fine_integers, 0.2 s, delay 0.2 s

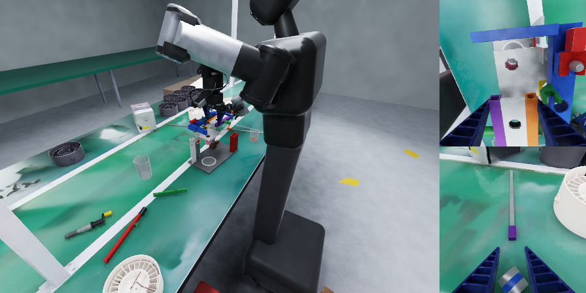R 508 -194 27, 82 25 -51, 29 -96 0, 37. L 277 63 219, 0 10 -100, 98 -20 -2, 65. Camera -163 769 644, 41 -72 -56, -87 -50 0
50819,-19429,2712,-25844,-3878,-14668,3717,27694,6311,21926,-23736,-19364,-926,6469

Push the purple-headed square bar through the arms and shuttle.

52415,-18925,1576,-25815,-3879,-14669,3736,27679,6302,21950,-23750,-19371,-930,2259
